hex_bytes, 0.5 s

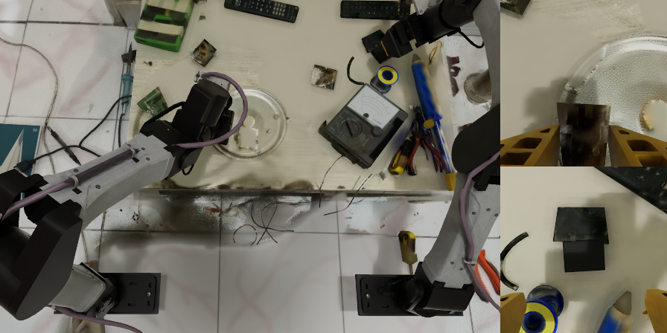R 337 643 456, -17 94 31, 86 -1 51, 81. L -76 695 297, 16 78 60, 97 -1 -26, 30. Camera 743, 0 97 25, 100 0 0

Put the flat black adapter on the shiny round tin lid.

7F97F98428077F57E62567DF80E8267F88057FBFFF
